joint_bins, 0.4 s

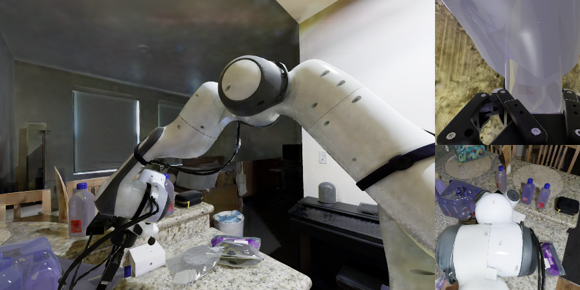R joints 16 38 6 -104 38 155 99, 653 283 28, 16 40 -90, 93 -36 0, 54. Camera 41 400 417, 72 -70 1, -70 -72 -2

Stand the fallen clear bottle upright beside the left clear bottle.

163 114 85 143 61 65 173 41
